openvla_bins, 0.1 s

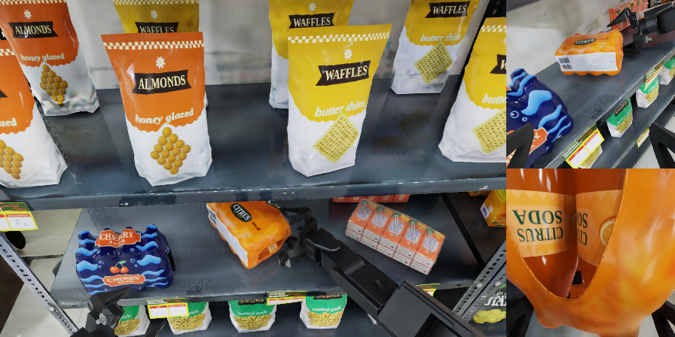R 93 157 1017, -61 -33 72, -17 -84 -52, 100. L -221 280 729, 52 -34 78, 78 57 -27, 99. Camera 869, -2 -73 -68

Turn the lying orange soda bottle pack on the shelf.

129 129 129 128 127 127 154 128 128 128 128 128 128 255
